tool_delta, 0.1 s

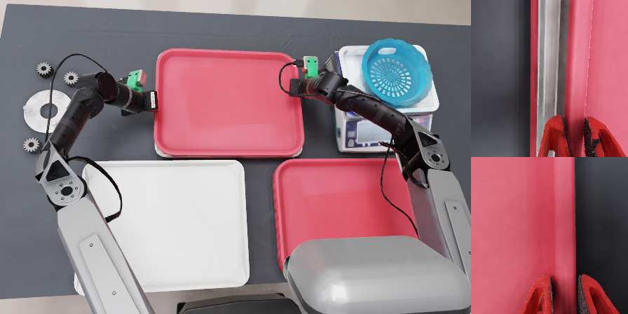R 319 936 495, -2 89 46, 100 0 3, 11. L -115 937 403, 45 87 18, 88 -47 4, 9. Camera 1010, 12 95 28, 99 -13 0

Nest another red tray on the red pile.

R505500496500502501489 L504503496499501500491
